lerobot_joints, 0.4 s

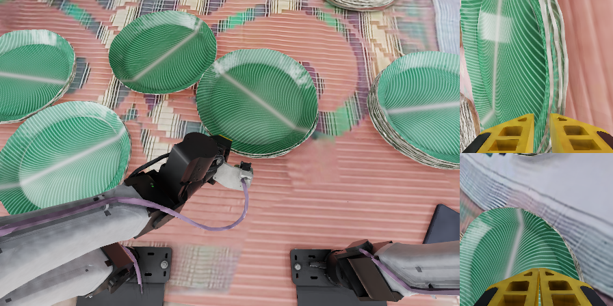R joints -65 110 96 -43 -24 13, 268 -641 182, 58 -29 -76, -79 -41 -45, 0. L joints -44 79 20 21 -8 76, 258 14 54, 66 -44 -61, -57 22 -79, 11. Camera 57 -7 557, 35 2 -94, 1 -100 -2
{"right_j1.pos": -64.6, "right_j2.pos": 109.8, "right_j3.pos": 96.4, "right_j4.pos": -42.8, "right_j5.pos": -23.6, "right_j6.pos": 12.7, "right_grip.pos": 0, "left_j1.pos": -43.8, "left_j2.pos": 79.0, "left_j3.pos": 20.0, "left_j4.pos": 21.3, "left_j5.pos": -8.2, "left_j6.pos": 75.9, "left_grip.pos": 12}

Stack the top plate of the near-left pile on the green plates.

{"right_j1.pos": -69.0, "right_j2.pos": 134.9, "right_j3.pos": 125.5, "right_j4.pos": -55.9, "right_j5.pos": -44.0, "right_j6.pos": 25.9, "right_grip.pos": 0, "left_j1.pos": -48.2, "left_j2.pos": 59.1, "left_j3.pos": 18.5, "left_j4.pos": 0.6, "left_j5.pos": -15.2, "left_j6.pos": 70.2, "left_grip.pos": 13}
